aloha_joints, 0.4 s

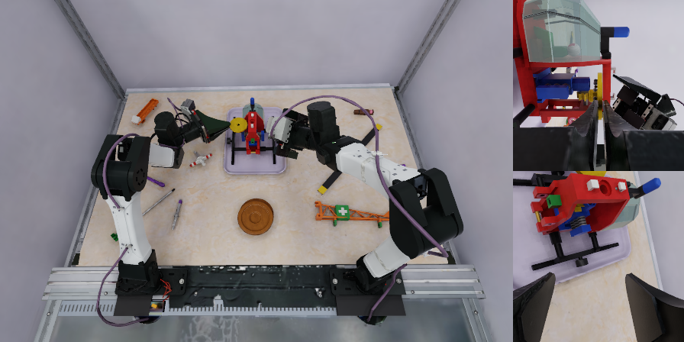R joints 23 92 59 3 -24 -55, 410 -80 157, 55 69 -47, 79 -24 57, 77. L joints -6 124 62 62 52 -88, 466 102 139, 53 -85 -1, -1 -1 100, 5. Camera -114 -18 855, 49 2 -87, 0 -100 -2
[-0.099, 2.173, 1.073, 1.084, 0.916, -1.531, 0.06, 0.403, 1.610, 1.026, 0.052, -0.427, -0.954, 0.89]

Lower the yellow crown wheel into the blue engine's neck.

[-0.121, 2.176, 1.077, 1.082, 0.893, -1.533, 0.00, 0.403, 1.610, 1.026, 0.052, -0.427, -0.954, 0.89]
